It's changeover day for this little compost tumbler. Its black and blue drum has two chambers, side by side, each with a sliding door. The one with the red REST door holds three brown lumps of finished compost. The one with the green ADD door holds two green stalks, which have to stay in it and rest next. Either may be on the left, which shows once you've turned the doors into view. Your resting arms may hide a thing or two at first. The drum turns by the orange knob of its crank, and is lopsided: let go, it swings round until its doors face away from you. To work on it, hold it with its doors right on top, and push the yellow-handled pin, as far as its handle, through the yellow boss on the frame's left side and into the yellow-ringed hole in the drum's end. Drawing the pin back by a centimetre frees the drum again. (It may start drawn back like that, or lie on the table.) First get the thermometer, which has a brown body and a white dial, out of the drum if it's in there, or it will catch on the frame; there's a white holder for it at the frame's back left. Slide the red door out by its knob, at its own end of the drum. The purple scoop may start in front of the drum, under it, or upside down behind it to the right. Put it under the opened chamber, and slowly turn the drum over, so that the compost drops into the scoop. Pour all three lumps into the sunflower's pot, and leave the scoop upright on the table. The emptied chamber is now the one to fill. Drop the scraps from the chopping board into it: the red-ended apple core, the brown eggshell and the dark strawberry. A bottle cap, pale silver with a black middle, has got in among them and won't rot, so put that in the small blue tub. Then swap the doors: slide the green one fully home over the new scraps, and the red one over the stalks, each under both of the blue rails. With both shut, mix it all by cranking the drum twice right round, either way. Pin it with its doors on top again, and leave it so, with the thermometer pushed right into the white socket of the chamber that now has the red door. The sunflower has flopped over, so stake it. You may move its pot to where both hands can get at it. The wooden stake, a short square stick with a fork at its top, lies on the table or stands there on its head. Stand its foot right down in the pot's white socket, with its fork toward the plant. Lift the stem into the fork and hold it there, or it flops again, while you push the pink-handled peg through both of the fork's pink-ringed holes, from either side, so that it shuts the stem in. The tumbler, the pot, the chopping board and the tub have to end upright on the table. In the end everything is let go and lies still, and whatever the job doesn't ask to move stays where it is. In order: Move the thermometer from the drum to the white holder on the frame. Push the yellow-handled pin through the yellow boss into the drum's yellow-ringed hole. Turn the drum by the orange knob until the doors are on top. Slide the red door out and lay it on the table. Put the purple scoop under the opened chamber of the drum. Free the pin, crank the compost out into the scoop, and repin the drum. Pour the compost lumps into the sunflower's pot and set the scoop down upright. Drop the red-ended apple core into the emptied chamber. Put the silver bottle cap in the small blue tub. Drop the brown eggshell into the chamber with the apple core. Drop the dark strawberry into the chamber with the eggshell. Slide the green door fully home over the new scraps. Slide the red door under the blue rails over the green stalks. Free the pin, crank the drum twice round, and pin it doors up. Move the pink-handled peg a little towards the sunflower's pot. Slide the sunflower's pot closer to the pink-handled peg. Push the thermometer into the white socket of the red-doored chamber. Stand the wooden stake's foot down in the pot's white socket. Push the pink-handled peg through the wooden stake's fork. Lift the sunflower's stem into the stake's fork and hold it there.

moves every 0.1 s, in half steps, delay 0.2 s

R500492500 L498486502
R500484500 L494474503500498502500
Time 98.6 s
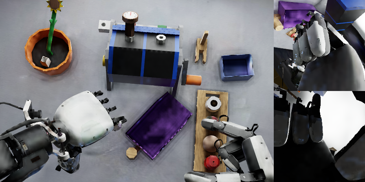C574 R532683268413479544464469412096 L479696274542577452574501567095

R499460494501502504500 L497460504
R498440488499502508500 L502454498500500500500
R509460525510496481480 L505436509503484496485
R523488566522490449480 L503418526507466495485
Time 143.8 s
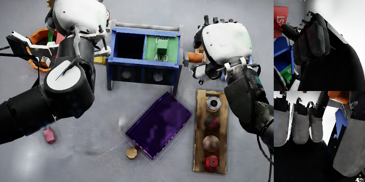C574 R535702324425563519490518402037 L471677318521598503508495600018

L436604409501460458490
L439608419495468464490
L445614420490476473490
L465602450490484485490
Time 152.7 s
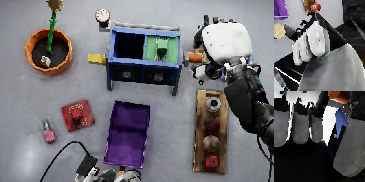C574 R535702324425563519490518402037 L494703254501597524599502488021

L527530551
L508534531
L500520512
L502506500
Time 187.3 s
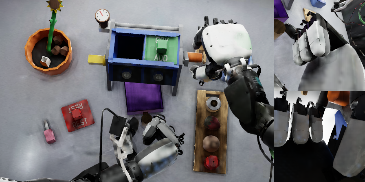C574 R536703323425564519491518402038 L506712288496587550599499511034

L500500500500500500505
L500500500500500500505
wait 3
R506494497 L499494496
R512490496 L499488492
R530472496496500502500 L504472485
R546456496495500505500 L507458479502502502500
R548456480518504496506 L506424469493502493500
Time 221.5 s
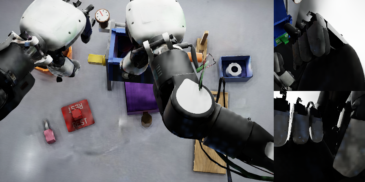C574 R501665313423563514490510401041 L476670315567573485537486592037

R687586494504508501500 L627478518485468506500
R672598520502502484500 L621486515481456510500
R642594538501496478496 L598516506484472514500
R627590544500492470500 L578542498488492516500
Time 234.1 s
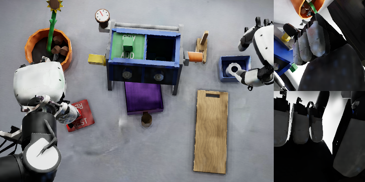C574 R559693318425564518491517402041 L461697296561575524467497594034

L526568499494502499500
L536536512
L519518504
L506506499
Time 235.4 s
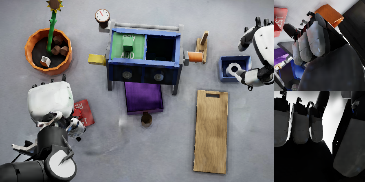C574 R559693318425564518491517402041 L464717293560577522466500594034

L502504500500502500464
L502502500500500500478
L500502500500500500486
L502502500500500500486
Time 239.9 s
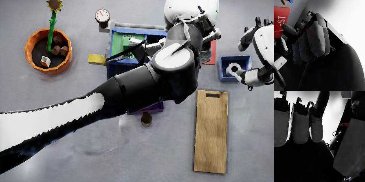C574 R559693318425564518491517402041 L532675319567573489510506599018

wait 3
L498502498500498500490
L496502497502496502490
L494502497
L495504495500498502490
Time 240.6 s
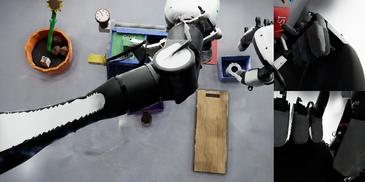C574 R559693318425564518491517402041 L532674319567573490509505599018

L492510497
L484514500
L476512499
L470508502
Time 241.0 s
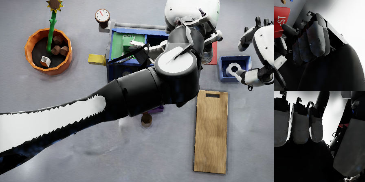C574 R559693318425564518491517402041 L532674318567573491509504600018

L468502504
L470500506
L480502503
L488502502
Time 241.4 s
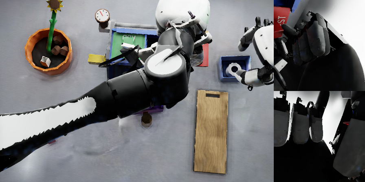C574 R559693318425564518491517402041 L528676318567574491509505600018

L494502501
L494502501
L494502501
L494502501
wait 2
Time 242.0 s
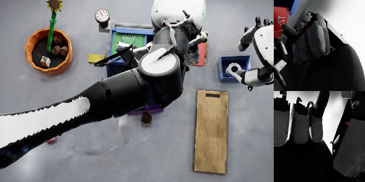C574 R559693318425564518491517402041 L526676319567574491508505600018

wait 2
L485502506503498510490
L467506510508498519490
L467504506505498511490
L470500504500500498490
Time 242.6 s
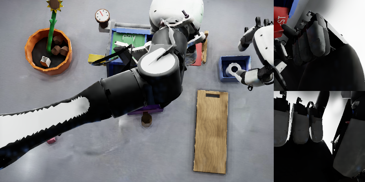C574 R559693318425564518491517402041 L524676319564576492508504600018

L459498507
L453498508
L455498508
L459500507
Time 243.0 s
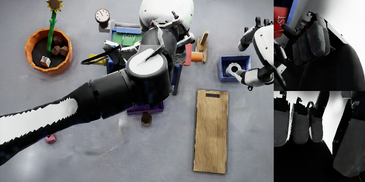C574 R559693318425564518491517402041 L519676319563577492508504600018

L472500506
L487500506
L495498505
L496498502
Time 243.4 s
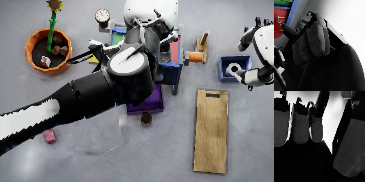C574 R559693318425564518491517402041 L513676320563577492508504600018

hold
L496500502
L496500502
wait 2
L500500502500500500525
L500500502500500500525
L498500502500500502517
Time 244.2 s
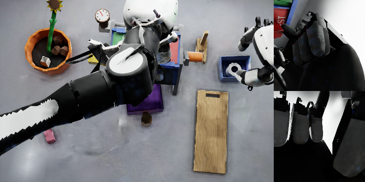C574 R559693318425564518491517402041 L513676320563577492508503600018

L502500498498500500511
L506500497500500498508
L504500498500500500506
L502502498500500500505
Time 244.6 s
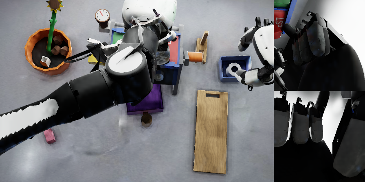C574 R559693318425564518491517402041 L512676320563577493508503600031

L502500498500500500505
L502500498500500500505
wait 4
R490500499492502499500 L496494501
R478498499482504498500 L490488501
R468492504478502505500 L482478502
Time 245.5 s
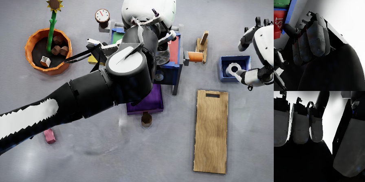C574 R559693318426565518490516402041 L512676320563578493507503600032

R463490509479498511500 L472468506
R472492514483492510500 L455440508501496496500
R478492515488490514500 L439416510505494493500
R484496514493488511500 L406438488509502493505
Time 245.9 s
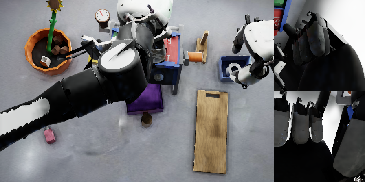C574 R555694317428569507492503400041 L509672320563578492508504600032

R489502511499486508500 L380474461509512495505
R487504510498486502500 L376532461512504486505
R493502507500492502500 L418534486510494487505
R496502502502496504500 L454528488498498500505
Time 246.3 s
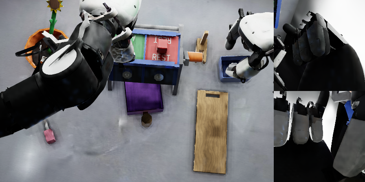C574 R553693320424565498501498400041 L494662317567574495513496599033

R498502500507500505500 L489508495498500500505
R494504501509498509500 L473530493510496487505
R484508498514500512500 L439578508509492491505
R480510499518500512500 L404628508493492507505
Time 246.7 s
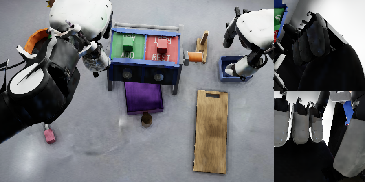C574 R552693320425566496506501400041 L486666316571570500509491599033

R476512499522506511500 L403630527490492513505
R474514499521512509500 L415622531490494515505
R473512497517522506500 L460594521491502509500
R473510495513530504500 L507572509492508501500
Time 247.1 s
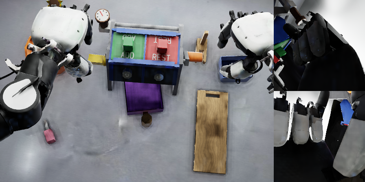C574 R549695321423564500509511401041 L473686319572570503505491599034

R460518499505528505500 L520540501496508499500
R448526503497522504500 L514520496
R453520498495508507500 L504506499
R467508496497498506500
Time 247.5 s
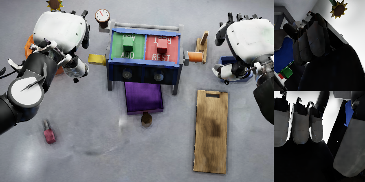C574 R546697322426565518494520402041 L472697321571571498508494600034

R490502497 L496500502
hold
R504500501
R504500501
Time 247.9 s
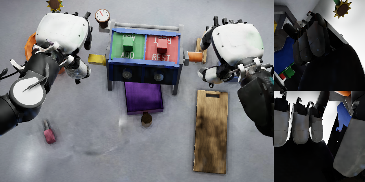C574 R540699321424563516493517402041 L472697321571571498509494599034

R504500501
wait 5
R488512504 L510512499
R479522507 L518524500
R474524505500500498500 L522530499
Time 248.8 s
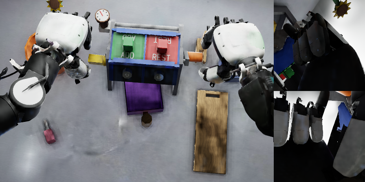C574 R540699322424563517492517402041 L472697322571571498508494599034

R470524502 L524528497
R476516501 L518518498
R486512502 L512512498
R494506499500502500460 L506506499498500502463
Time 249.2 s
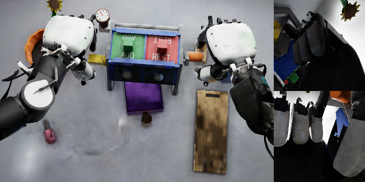C574 R536702323425563517493518402041 L476702322570571498508495599034

R498504498500502500460 L502504500498500502463
R496502499500500500477 L504500499500500498479
R498502500500500500485 L502500500500500498487
R496502499500500500485 L502500500500500500487
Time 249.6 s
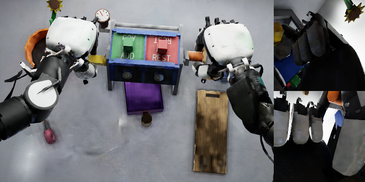C574 R536703323425564518492518402019 L476703322570572497508495600017

R496502499500500500485 L502500500500500500487
hold
hold
hold
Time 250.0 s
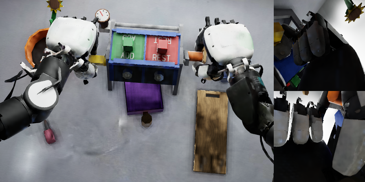C574 R536703323425564518492518402019 L476703322570572497508495600017

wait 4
R498498500
R498496502 L500500500
R498498502 L496500501
L494500501500500502490
L490498501
L488498502
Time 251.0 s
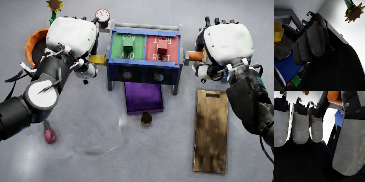C574 R536703323425564518492518402019 L476703322570572497508495600017

L486498502
L484498502
L486498504
L488498504
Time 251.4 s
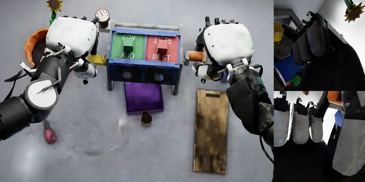C574 R536703323425564518492518402019 L476703322570572497509495599017

L490498503
L490498503
L490498503
L492498503
L496498501
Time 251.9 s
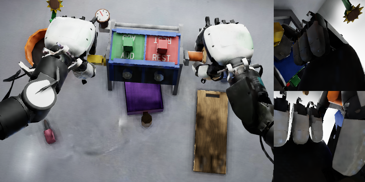C574 R536703323425564518492518402019 L475703322570572497509495600017

hold
hold
hold
hold
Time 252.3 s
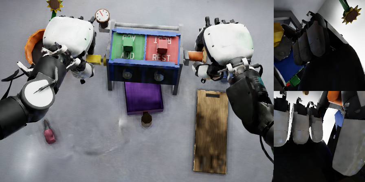C574 R536703323425564518492518402019 L474703322569572497509495600017

hold
L498500500
L494500501
L494500501
L494500501
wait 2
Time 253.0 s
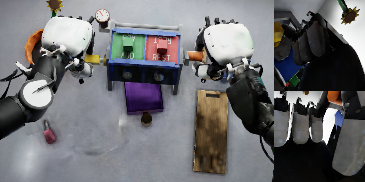C574 R536703323425564518492518402019 L473703322569572497509495600017

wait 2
R499492510 L500500500500500502490
R500484518 L500500500501498504490
R501468524
R501452526 L502500500501500504490
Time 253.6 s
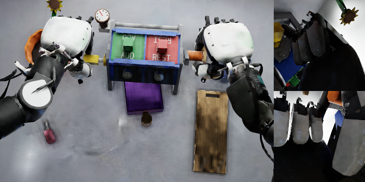C574 R536703324425564517492517402019 L472703322569573498508495600017

R500438518
R501430508
R498434488
R499442474
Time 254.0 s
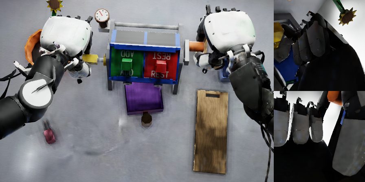C574 R537696327427566518492518402019 L472703322568574498508495600017

R499454462
R500464454
R499478446
R499490442
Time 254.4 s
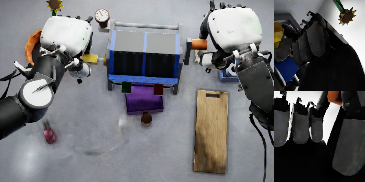C574 R536686322427565519492519402019 L472703322567574498508495600017

R499506442
R499518444
R500534454
R499544462
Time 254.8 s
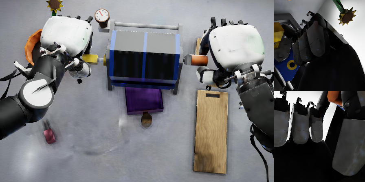C574 R536686313426564519492519402019 L472703322567574498508495600017

R499552478
R500556488
R503554506
R502552518
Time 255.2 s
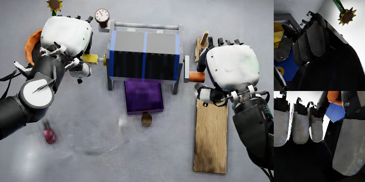C574 R535695308425564519491519402019 L472703322567574498508495600017

R502544530
R501536540
R502522548
R503510552
